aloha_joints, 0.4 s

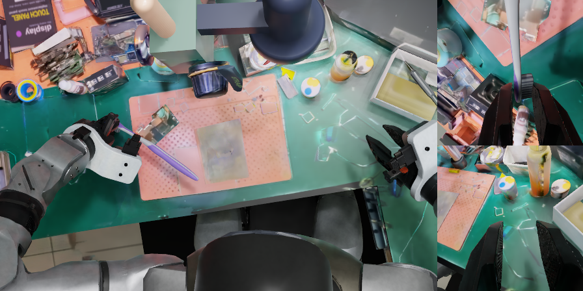R joints 20 -43 -42 -54 75 70 15, 188 -153 126, 62 53 -57, 49 -84 -24, 26. L joints -4 121 -36 -20 3 -15 -17, 209 267 72, 35 -13 -93, -77 52 -36, 14. Camera 154 -12 865, 3 13 -99, 0 -99 -13
[-0.069, 2.115, -0.627, -0.352, 0.048, -0.258, -0.298, 0.17, 0.346, -0.758, -0.733, -0.943, 1.307, 1.216, 0.261, 0.32]

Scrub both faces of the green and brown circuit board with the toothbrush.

[-0.079, 2.120, -0.645, -0.502, 0.084, -0.126, -0.215, 0.00, 0.270, -0.730, -0.603, -0.948, 1.338, 1.221, 0.157, 0.31]
